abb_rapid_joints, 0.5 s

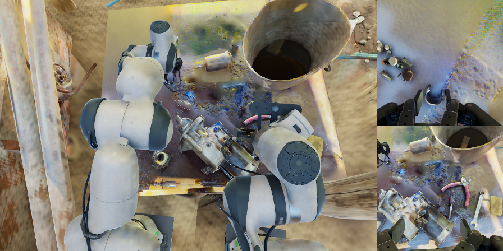R joints 10 -62 5 -163 -1 127 12, 343 -150 388, 44 1 -90, 1 -100 0, 89. L joints -8 46 6 -91 -7 136 -36, 695 190 36, 0 0 -100, 60 -80 1, 40. Camera 94 3 1139, 32 6 -95, 11 -99 -3
T_ROB_R: MoveAbsJ [9.5,-61.7,4.9,-163.1,-1.2,126.5,12.0], vmax, fine, tool0;
T_ROB_R: g_MoveTo 88.6;
T_ROB_L: MoveAbsJ [-8.1,46.1,6.4,-90.9,-7.1,136.4,-36.0], vmax, fine, tool0;
T_ROB_L: g_MoveTo 40.1;

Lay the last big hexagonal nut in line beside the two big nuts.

T_ROB_R: g_MoveTo 88.7;
T_ROB_L: MoveAbsJ [-3.3,42.6,3.8,-93.9,-3.5,135.9,-13.3], vmax, fine, tool0;
T_ROB_L: g_MoveTo 3.7;
